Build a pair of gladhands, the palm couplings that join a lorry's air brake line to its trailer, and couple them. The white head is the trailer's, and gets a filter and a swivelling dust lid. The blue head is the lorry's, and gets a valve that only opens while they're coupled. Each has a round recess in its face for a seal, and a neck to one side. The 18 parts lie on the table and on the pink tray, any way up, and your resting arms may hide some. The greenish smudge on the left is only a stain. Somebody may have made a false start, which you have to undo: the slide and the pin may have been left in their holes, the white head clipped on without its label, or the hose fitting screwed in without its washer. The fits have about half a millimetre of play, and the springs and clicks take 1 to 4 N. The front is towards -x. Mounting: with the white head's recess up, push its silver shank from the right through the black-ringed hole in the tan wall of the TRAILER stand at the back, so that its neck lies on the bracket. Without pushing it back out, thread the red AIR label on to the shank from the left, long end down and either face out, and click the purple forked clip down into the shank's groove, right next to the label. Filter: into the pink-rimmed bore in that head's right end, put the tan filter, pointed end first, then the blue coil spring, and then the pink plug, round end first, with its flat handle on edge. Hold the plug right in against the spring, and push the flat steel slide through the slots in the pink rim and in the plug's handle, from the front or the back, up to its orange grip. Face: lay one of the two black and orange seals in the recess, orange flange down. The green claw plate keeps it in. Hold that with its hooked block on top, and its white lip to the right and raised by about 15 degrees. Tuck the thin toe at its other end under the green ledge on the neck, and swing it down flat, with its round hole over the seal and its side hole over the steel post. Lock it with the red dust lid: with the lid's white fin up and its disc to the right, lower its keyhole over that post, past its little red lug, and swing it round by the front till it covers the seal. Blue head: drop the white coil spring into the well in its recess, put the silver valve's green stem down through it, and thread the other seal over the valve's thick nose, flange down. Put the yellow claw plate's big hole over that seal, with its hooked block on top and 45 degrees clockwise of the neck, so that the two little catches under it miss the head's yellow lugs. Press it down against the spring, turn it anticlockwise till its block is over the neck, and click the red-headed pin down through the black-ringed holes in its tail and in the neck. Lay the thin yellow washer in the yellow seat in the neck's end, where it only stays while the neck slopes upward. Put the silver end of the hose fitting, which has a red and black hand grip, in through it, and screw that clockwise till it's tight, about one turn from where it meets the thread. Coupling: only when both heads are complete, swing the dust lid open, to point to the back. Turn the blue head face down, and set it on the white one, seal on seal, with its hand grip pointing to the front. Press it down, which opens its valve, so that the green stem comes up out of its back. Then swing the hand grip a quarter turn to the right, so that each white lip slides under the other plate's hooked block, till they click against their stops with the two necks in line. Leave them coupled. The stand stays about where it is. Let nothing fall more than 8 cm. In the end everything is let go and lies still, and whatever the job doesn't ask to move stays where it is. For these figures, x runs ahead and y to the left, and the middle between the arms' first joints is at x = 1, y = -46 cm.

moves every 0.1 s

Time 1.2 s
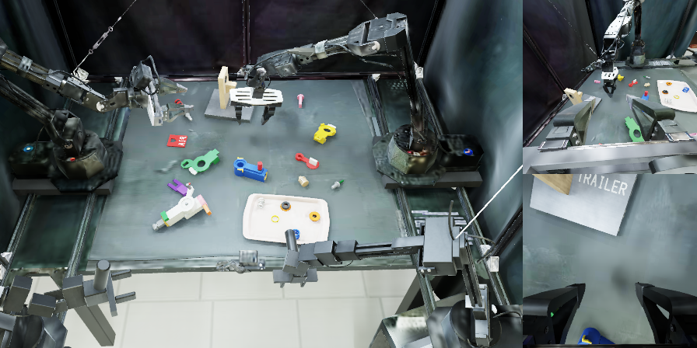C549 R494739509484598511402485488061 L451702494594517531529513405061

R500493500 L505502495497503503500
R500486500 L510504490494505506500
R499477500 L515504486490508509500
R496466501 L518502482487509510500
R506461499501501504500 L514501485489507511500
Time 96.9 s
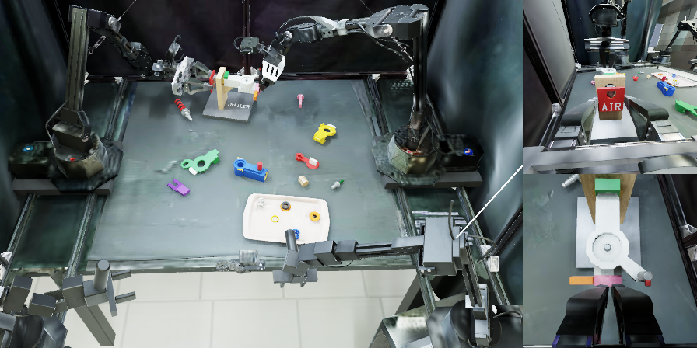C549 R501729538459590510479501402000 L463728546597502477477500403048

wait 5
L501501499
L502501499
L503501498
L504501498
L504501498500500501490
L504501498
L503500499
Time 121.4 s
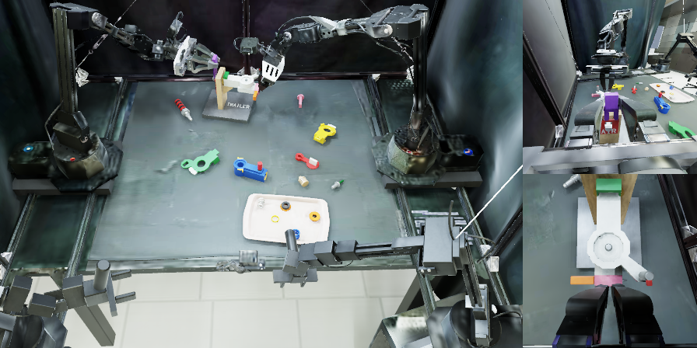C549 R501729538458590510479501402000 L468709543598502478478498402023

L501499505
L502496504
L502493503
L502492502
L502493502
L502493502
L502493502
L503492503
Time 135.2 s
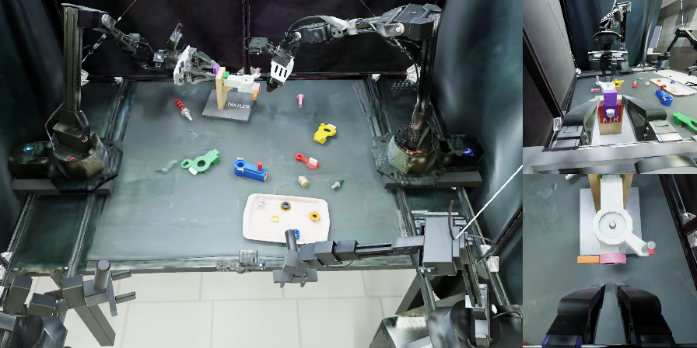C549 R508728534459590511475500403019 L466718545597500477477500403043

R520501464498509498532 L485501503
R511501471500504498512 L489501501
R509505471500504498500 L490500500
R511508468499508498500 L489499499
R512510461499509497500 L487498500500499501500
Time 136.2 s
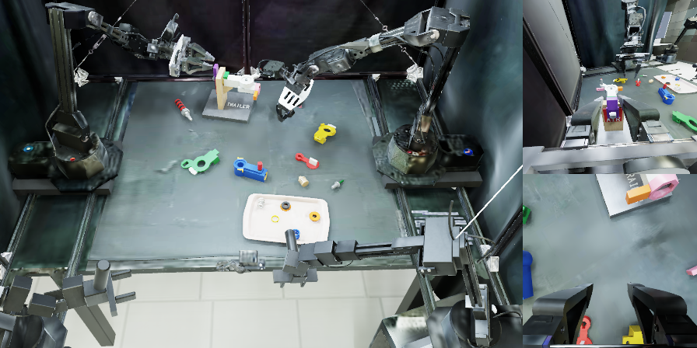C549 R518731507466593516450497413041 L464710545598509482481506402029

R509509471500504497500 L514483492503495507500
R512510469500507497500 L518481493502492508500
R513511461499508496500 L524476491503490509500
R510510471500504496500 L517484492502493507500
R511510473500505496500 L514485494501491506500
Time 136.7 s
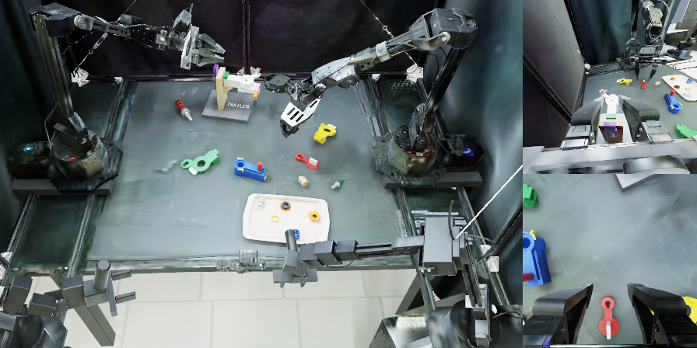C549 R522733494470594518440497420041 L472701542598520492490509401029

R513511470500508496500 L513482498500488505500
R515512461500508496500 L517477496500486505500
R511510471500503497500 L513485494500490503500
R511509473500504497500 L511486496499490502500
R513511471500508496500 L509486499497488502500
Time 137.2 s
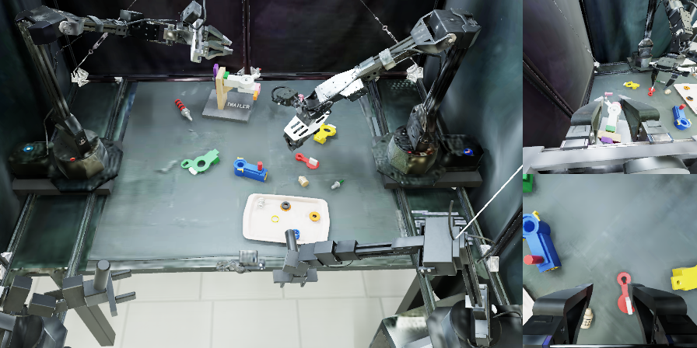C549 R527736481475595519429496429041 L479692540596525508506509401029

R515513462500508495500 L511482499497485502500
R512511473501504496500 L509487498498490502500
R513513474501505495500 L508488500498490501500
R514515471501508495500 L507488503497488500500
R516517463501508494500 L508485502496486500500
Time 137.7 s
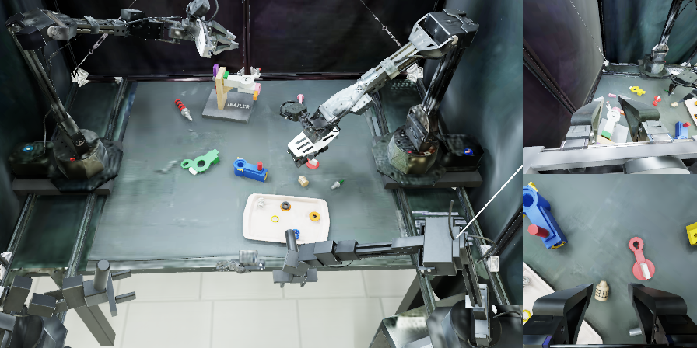C549 R532739467480596520420496440041 L483687539593529523523504403029

R511513474501504495500 L507490500497491500500
R506518482501503497500 L507491501496488500500
R503526485501505497500 L509491502493483500500
R502522488502502498500 L511493500492480500500
R502514493502500498500 L512496498492480500500
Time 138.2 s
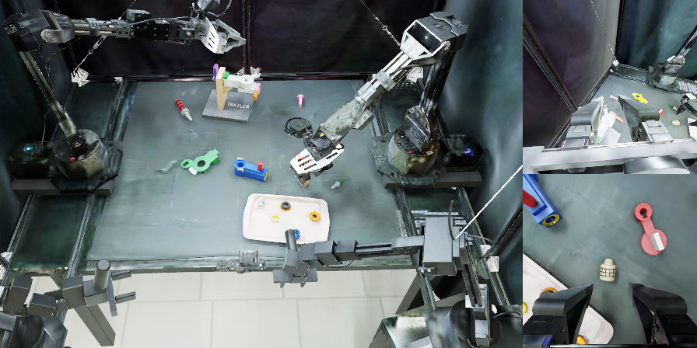C549 R534745459484597520416498446041 L487684538586532540544494410029

R500508498 L511503499491480501500
R500506500502499498500 L511511500491479502500
R500506501502499498500 L511519499491479503500
R501506501502499498500 L511523497493479504500
R500505500502499498500 L511528495494480505500
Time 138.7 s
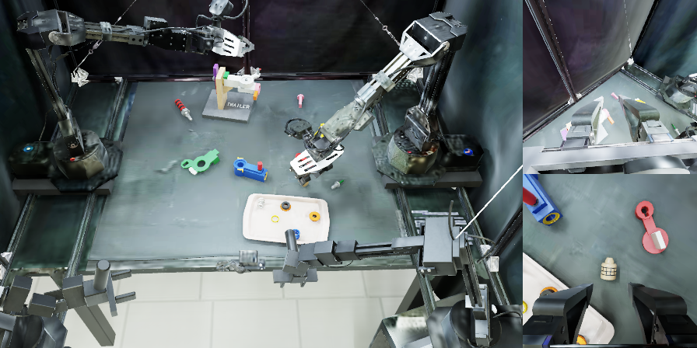C549 R534745458484597520416498446041 L492689535569541559569483430029

R501506501502499498500 L510532492495479505500
R500505500502499498500 L508535490496479506500
R501506500502499498500 L507537488497480507500
R501506501502499498500 L504526493499486505500
R500505501 L502526492501487505500
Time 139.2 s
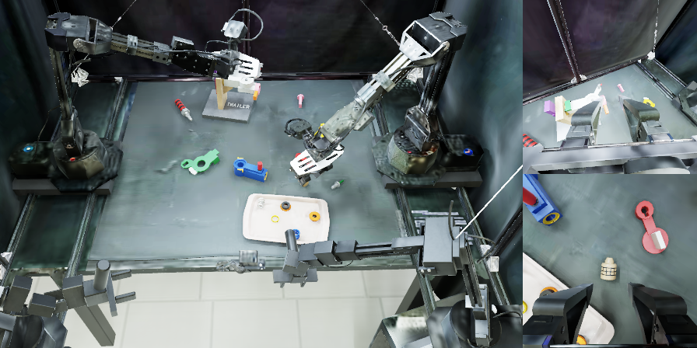C549 R534745458484597520416498446041 L495702529550550571586484451029

R501506501502499498500 L501530491502485506500
R500505500 L501530490502486506500
R501505500502499498500 L502530487503488506500
R501506500502499498500 L500529490504489506500
R500505501 L499527493504490506500
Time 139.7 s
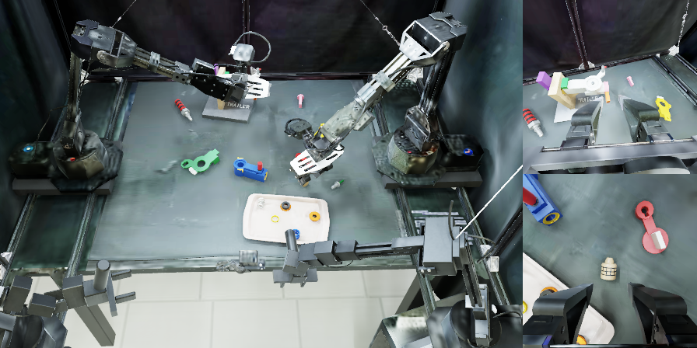C549 R534745458484597520416498446041 L495717523530552580595492470029

R501505500502499498500 L499522494504492505500
R501505500502499498500 L499514497504495504500
R500505501 L499511502503496503500
R500505500502499498500 L500509506503497502500
R500505500502499498500 L500509508503498502500
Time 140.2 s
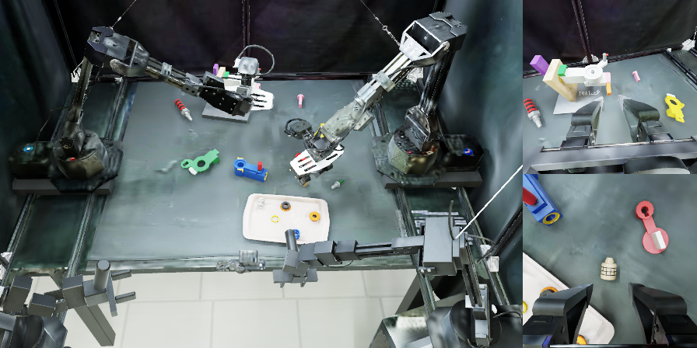C549 R534745458484597520416498446041 L495724521523552582597497475029

R501506500502499498500 L499507508503498502500
R501506500502499498500 L499506508503498502500
R500505500502499498500 L499505510503498501500
R501506500502499498500 L499505510504498501500
R500505500 L499504511504498501500
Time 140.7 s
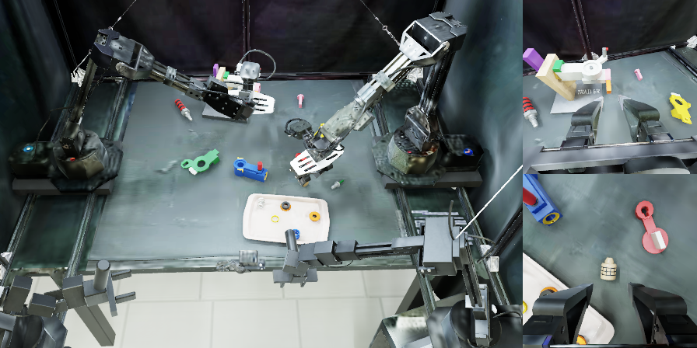C549 R534745458484597520416498446041 L496727522521552583597498477029

R501506500502499498500 L499501509503498501500
R501506500502499498500 L498499508503499501500
R500505501502499498500 L498498508503499501500
R500505500502499498500 L498498507
R500505500 L498498507
R501506500502499498500 L498497508
R501506500502499498500 L498497507
R500505500 L497497507
R501505500502499498500 L497497507
R501505501502499498500 L497497507
R500505500 L497497507
R500505500 L497497507
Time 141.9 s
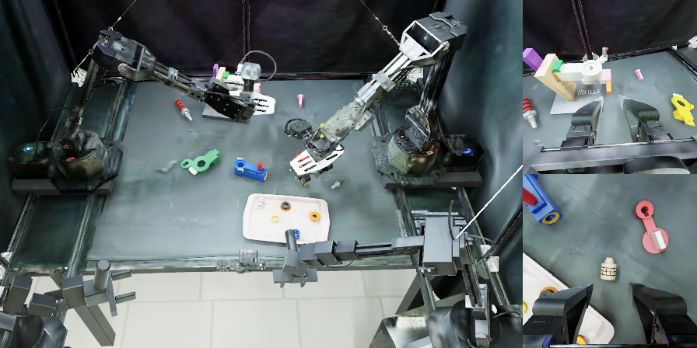C549 R534745458484597520416498446041 L496728523520551584597499477029

R500505500 L498498506
R500505500 L499499504
R500505500
R501505501
R501505500502499498500
R500510501 L501504505
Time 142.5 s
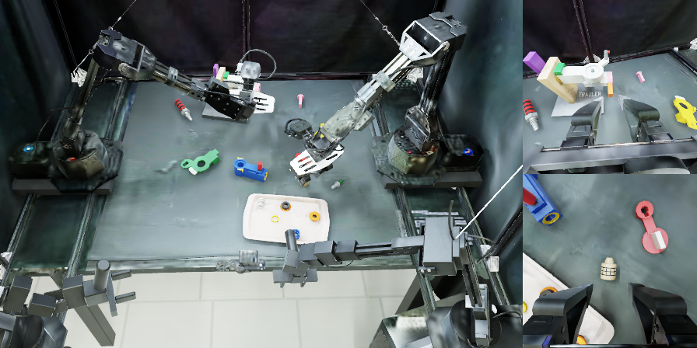C549 R534745458484597520416498446041 L495727524520550585597500478029

R499514502 L501506510
R499513502 L501504508
R500514504 L502503508
R500514504 L503503506
R500514505 L503504507
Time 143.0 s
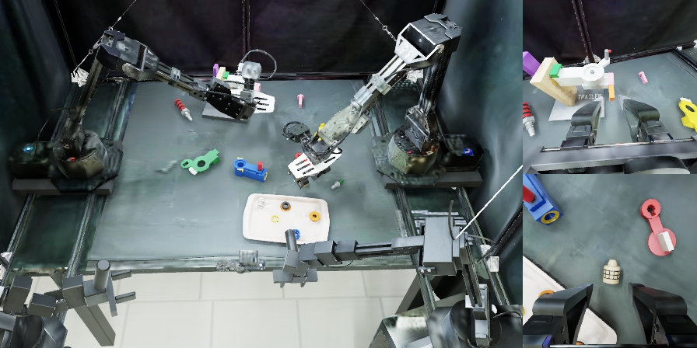C549 R533748458484597520417497445041 L496730527519550585597500478029

R501515505502500498500 L503504508
R502515505502500498500 L502503508
R503516505502500497500 L502503508
R504514505502500497500 L502502506
R504511505503499497500 L502501503
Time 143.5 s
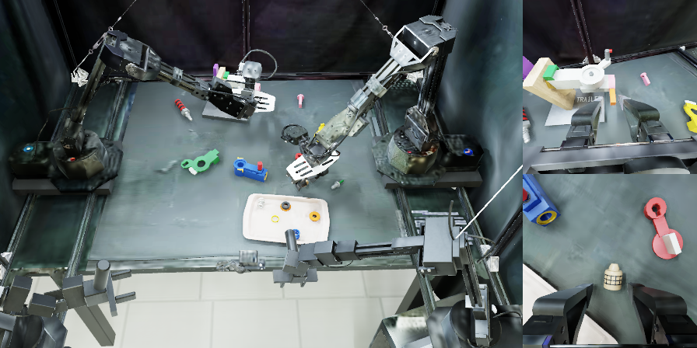C549 R532751459483597520416497445041 L496732530519550585598501478029

R504509505503499497500 L502500501
R505508504502500497500 L502499500
R505508503502500497500 L502499500
R505507504502500497500 L502499500
R504507504502500497500 L502498500
R505507503502500497500 L502498500
R504507503502500498500
R504507503502499498500
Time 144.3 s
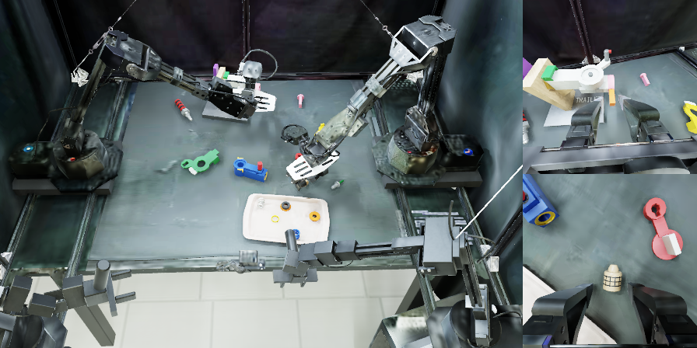C549 R532752459484597520416497445041 L496731530519550585597500478029

R504507503502499497500
R505507503502499497500
R504507503503499497500
R504507503503499498500
R504507503502499498500
R505507502502499497500
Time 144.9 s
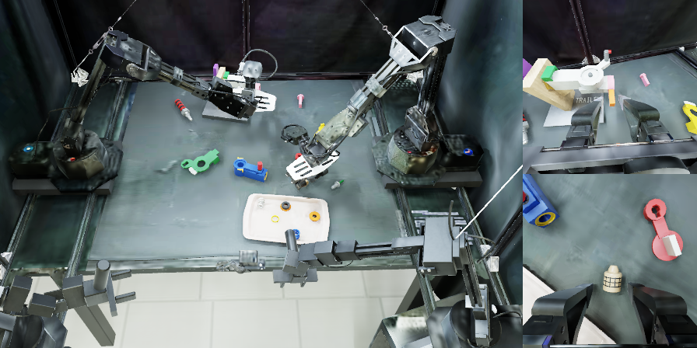C549 R532752459483597520416497445041 L497731530519550585597500478029

R505507502502500497500
R505507502502500497500
R504507502502499497500
R504507502502499498500
R504507502502499498500
R505507503503499497500
R505507502502499497500
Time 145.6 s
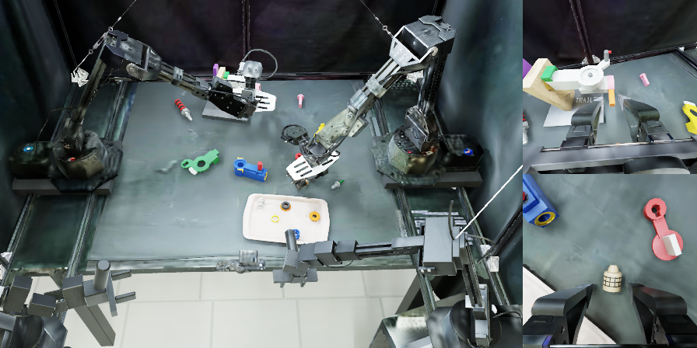C549 R532752459483597520416497445041 L497731530519550585597500478029

R505507502502499497500
R504507502502499498500
R504507502502499497500
R504507502502499497500
R504507502502499497500
R503506502502499498500
R504506503503499498500
R504506503503499498500
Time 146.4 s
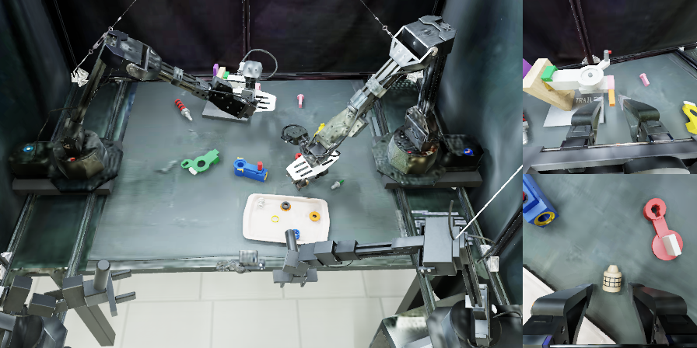C549 R532752459483597520416497445041 L497731530519550585597500478029

R504507502502499497500
R505507502502499497500
R504506502502499497500
R504507502502499497500
R504507502502499498500
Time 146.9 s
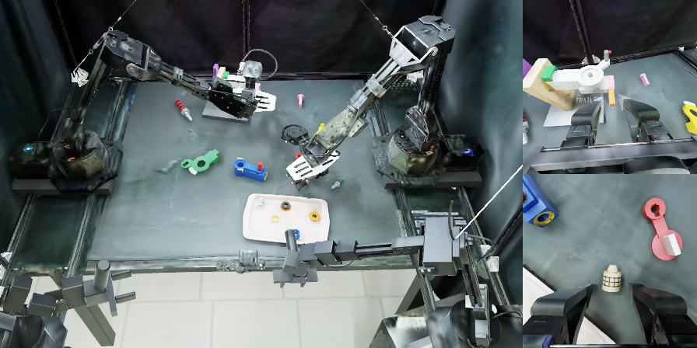C549 R532752459484597520416497445041 L497731530519550585597500478029

R504507502502499498500
R504507502502499497500
R505507502502499497500
R506509504502499497500
R507511506502500497500
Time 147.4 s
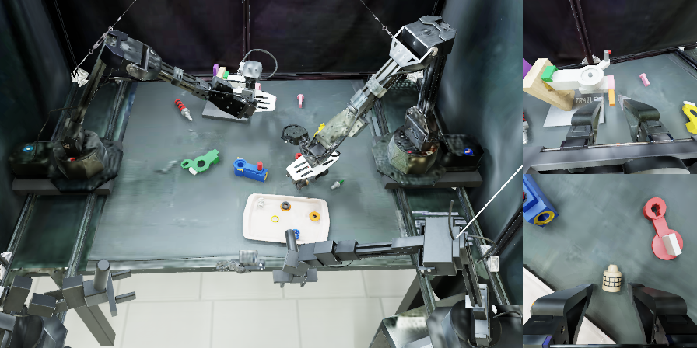C549 R532752459483597520416497445041 L497731530519550585597500478029

R507513507503499497500
R507511506503499497500
R505509504502500498500
R505508504502500498500
R505508504502500497500
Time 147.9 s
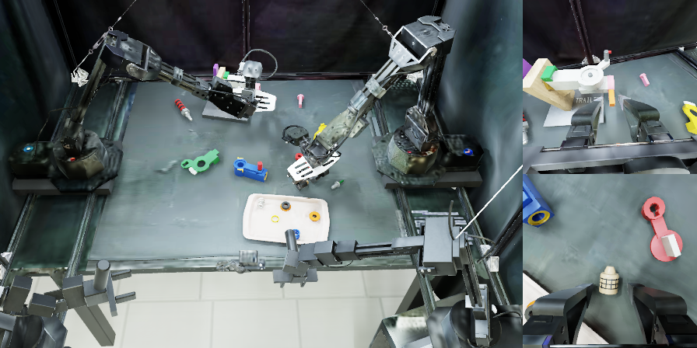C549 R532753460483597520417497445041 L497731530519550585597500478029

R506508504502500497500
R505507504502500497500
R505507503502499497500
R505507503502499497500
R505507504503499497500
R505507504503499497500
R505507503502500497500
R505507503502500497500
R505507503502499497500
R504507503502499497500
R504507503502500497500
R504507503502500497500
R504507503502500497500
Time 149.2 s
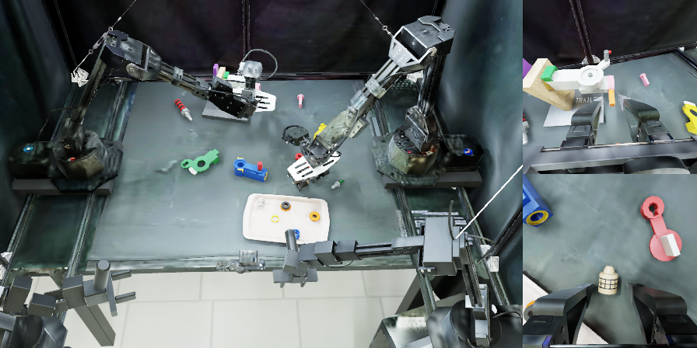C549 R533753460484597520416497445041 L497731530519550585597500478029

R504507503502499498500
R504507503502499498500
R504507504503499497500
R504507503502500497500
R504507503502500497460 L500500500501500499471
R503506503502500498460 L500500499501500499471
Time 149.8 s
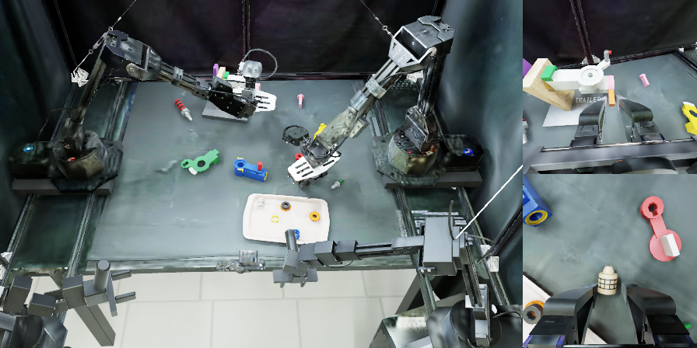C549 R533753460484597520416497445024 L497731530520549585598499478013

R503506503502499498473 L500501499500501500484
R504507503502499497481 L499501499500501501491
R504507503502499497481 L499501499500501501491
R504506503502500498481 L499501499500501501491
R503506503502500498490 L499501498
R504506503502499498490
R504507503502500497490
R504507503502500497490
R504507503502499497490
R504507503502500498490
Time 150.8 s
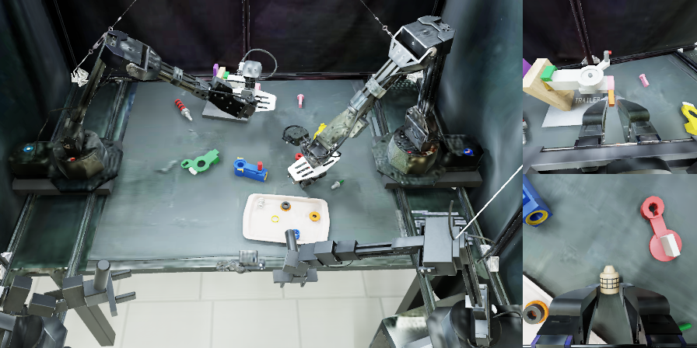C549 R533753460483597520416497445020 L497731530520549585597499478009

R504506503502500498490
R504507503502499497490
R504507503502499497490
R504507503502499497490
R504506504503500497490
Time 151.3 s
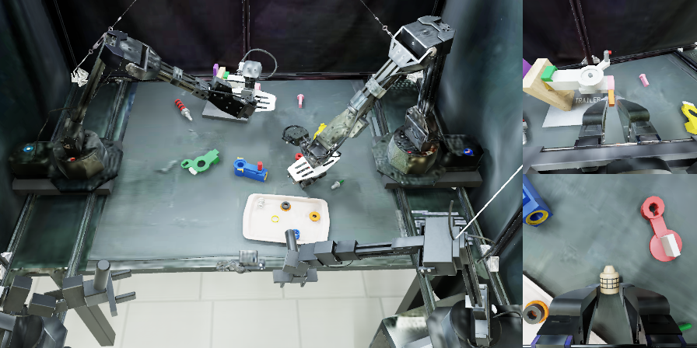C549 R533753460483597520417497445020 L497731530520549585597499477009

R504506503502499497490
R504507503502500498490
R503506502
R504507502502499498490
R504507502502499497490
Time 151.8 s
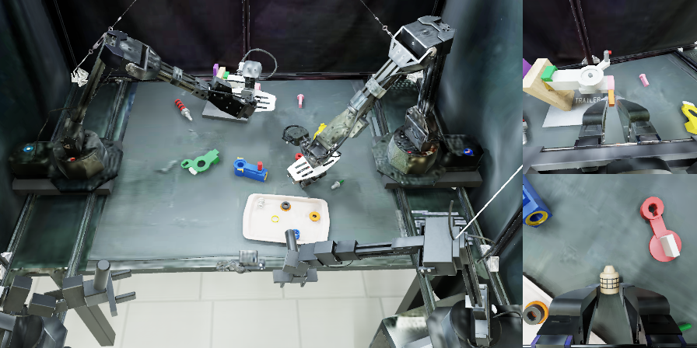C549 R533753460483597520416497445020 L497731530520549585597499477009

R504507503502499497490
R504500503502499497490 L500500499
R504493503502499497490 L499500497
R503487502 L499500495
R501484501 L498501494
R498483501 L498501494
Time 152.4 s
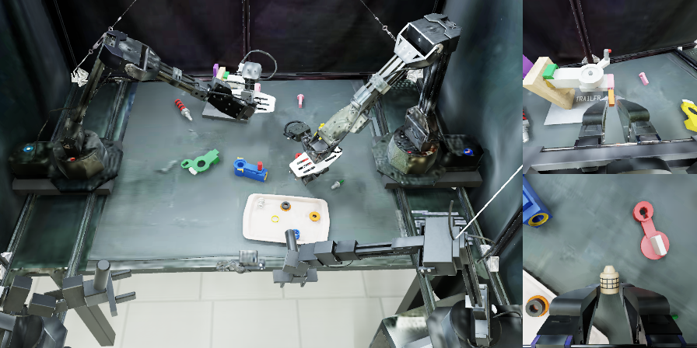C549 R534749461486597520417499445020 L496731529520549585597500477009

R498482500 L498500494
R499489500 L497501490
R499495501 L497500486
R498500500 L497501483
R497501500 L497500485
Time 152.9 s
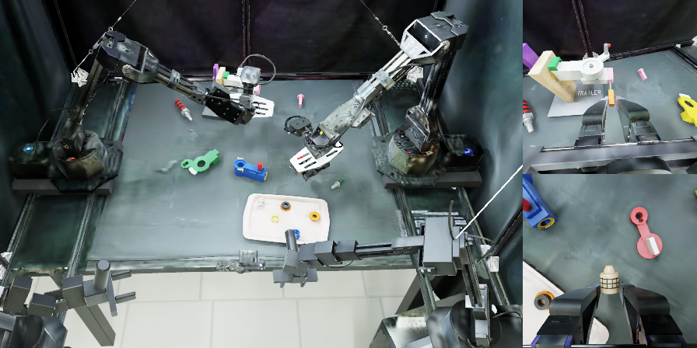C549 R535745461486597520416499445020 L495731524520549585597500477009

R497501500 L497500488
R498501500 L498501493
R498502500 L499500494
R498502500 L499500493
R498502500 L499500492
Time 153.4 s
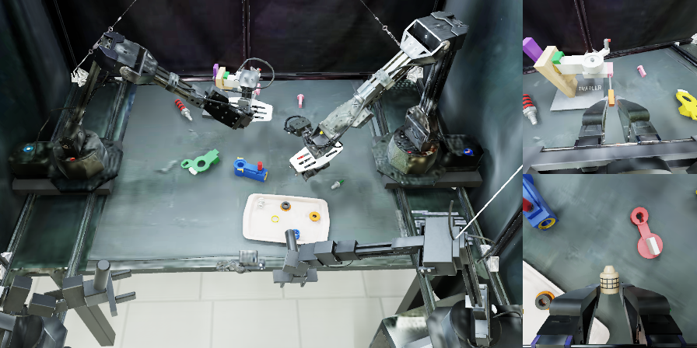C549 R534745461486597520416499445020 L494732520520549585597501477009

R499502501 L499499491
R498501500 L500499493
R499502501 L502497495
R499502501 L502497497
R499502501 L502496498
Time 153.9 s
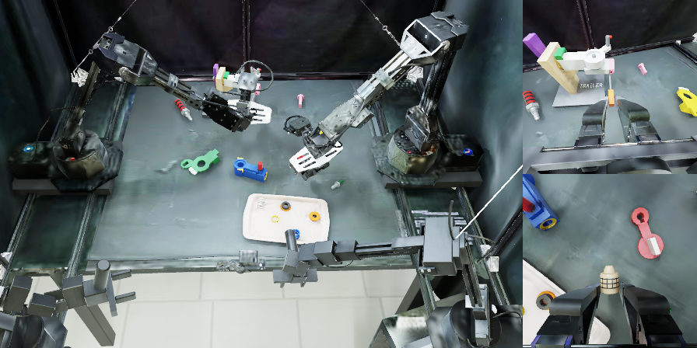C549 R534745461485597520416499445020 L493732518519550585597501478009

R499502501 L502496499
R499502501 L503497498
R499502501 L503497498
R499502501 L503497498
R500503501 L503497498
R501503500 L503497498
R500501500 L503497498
L503497499
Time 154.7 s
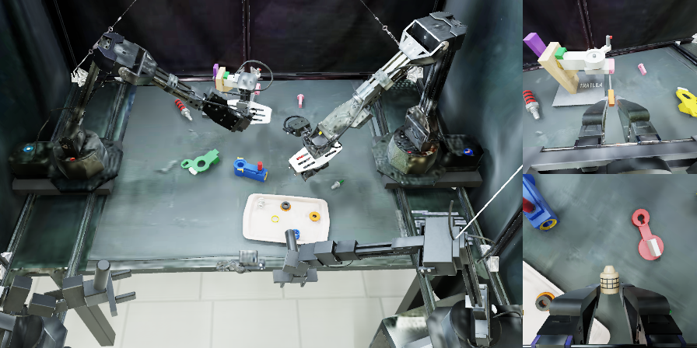C549 R534745461486597521417500445020 L493732518519549585598500478009

L503498499
L502498499
L502498500
L502498500
L502498500
L502498500
L502498500
L502498500
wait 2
L499497498497500496491
L497494497493500491491
L493492496489500487491
L490492496487500486491
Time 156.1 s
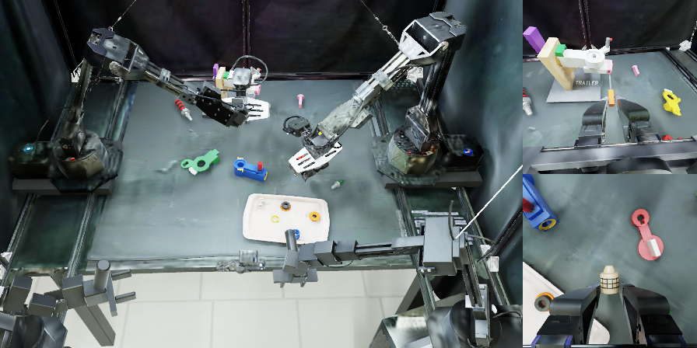C549 R534745461486597521417500445020 L493728516527554580596485477009

L488492497486500485491
L487492498486500485491
L487493498486500485491
L488494498486500485491
L488495498486500485491
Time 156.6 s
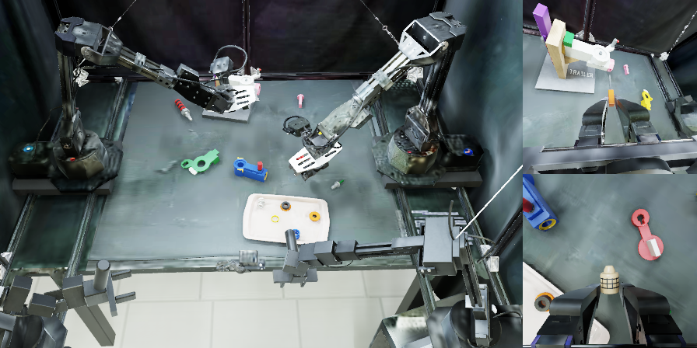C549 R534745461486597521417500445020 L490723513541560569590459482009

L488495498486501486491
L488494498486501486491
L488494498486501486491
L492499499491500492491
L495505501496500498491
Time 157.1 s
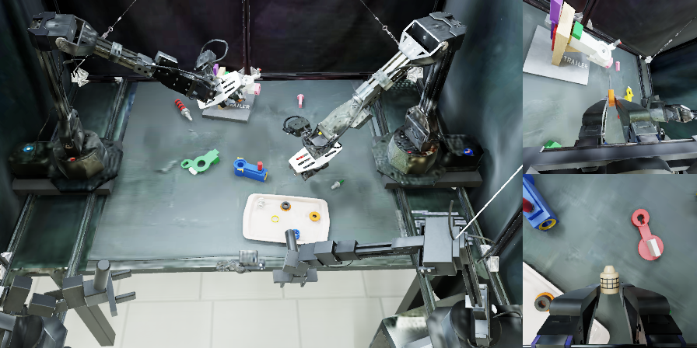C549 R534745461486597521417500445020 L486718511556561555577436493009

L497508501
L497509502
L497508502
L497508503
R496498514503496499490 L498508503
R492495529505492498490 L498508503
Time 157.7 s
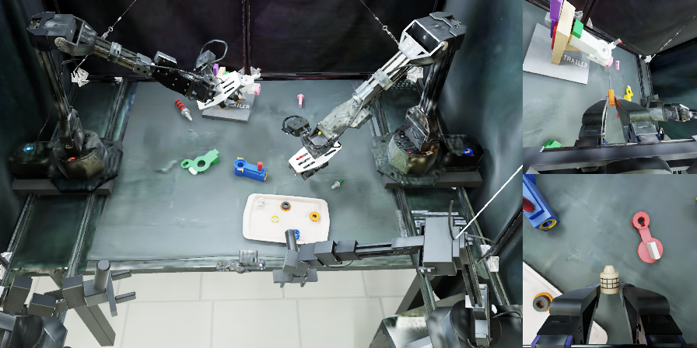C549 R533745463486596522419502441020 L486718511557561555576436493009

R492495527504494498490 L497508503
R490494530505494498490 L497508503
R489492534506491497490 L497508504
R487492540507490497490 L497508503
R491494530504495498490 L497508503
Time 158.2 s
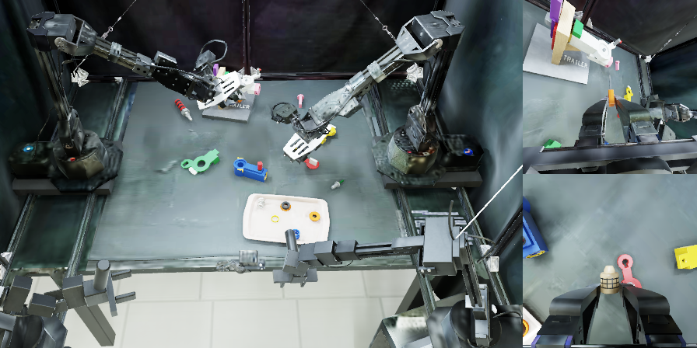C549 R530742478488595529428511432020 L486718511557561555576436493009

R492495529504494498490 L497508503
R489493533505491497490 L497508503
R487492540507490497490 L498508502
R492495530505495498490 L498507502
R491494530505494498490 L499506500
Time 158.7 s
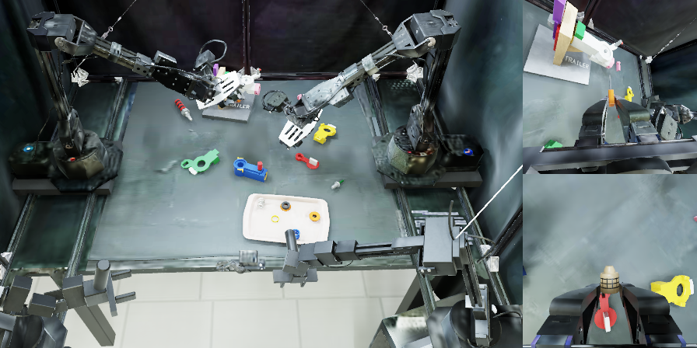C549 R526740491489593534438520424020 L486718512556562555577436494009

R489493533506491497490 L500506501
R488492541506491497490 L500506501
R492494530504494498490 L500506500
R491493529505494499490 L500505500
R488492533506491498490 L500505501
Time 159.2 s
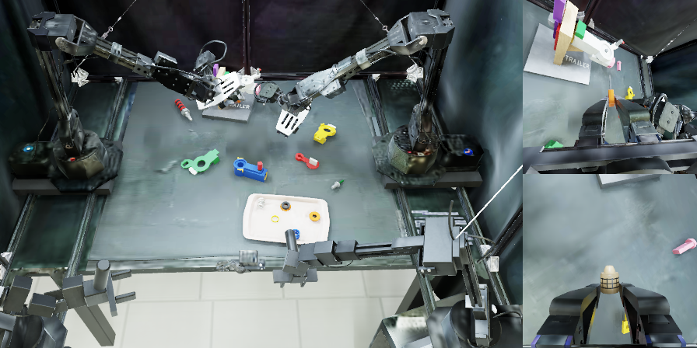C549 R523738504489591540451530418020 L486719512556562555577436494009

R486491540506490497490 L500503500
R491493530504495499490 L500503500
R491493529505494499490 L500503500
R489493533506491498490 L500503500
R486491540507490498490 L500503500
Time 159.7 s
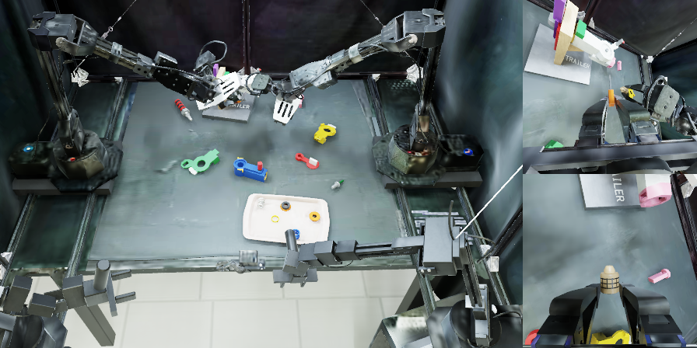C549 R519736518488588545465539415020 L486719512556562555577437494009

R491492531504494499490 L500503500
R490493528504495499490
R487492526504494499490
R487492527504494500490
R489493524504495500490
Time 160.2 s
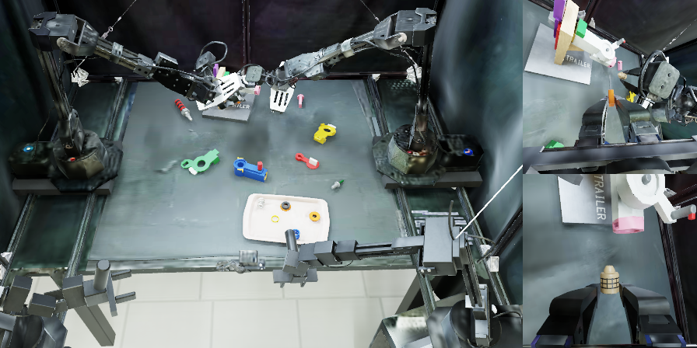C549 R515734530486586549476545414020 L486719512555563555577437494009

R491493520503496500490
R492494515502497501490
R492494512
R491495509501500501490
R491495508
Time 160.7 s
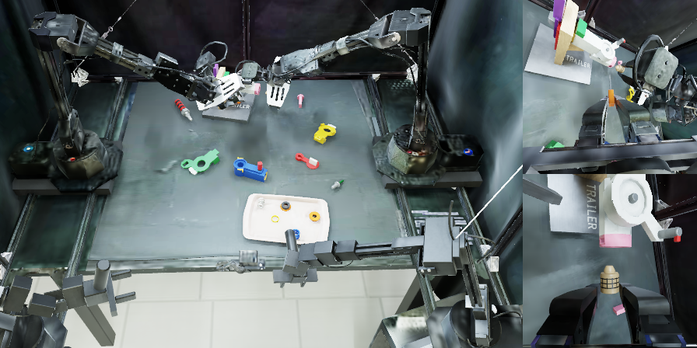C549 R512733534485585550480547414020 L486720512555563555578437493009

R492495507501500501490
R492495507
R493495507
R495495506
R497495504
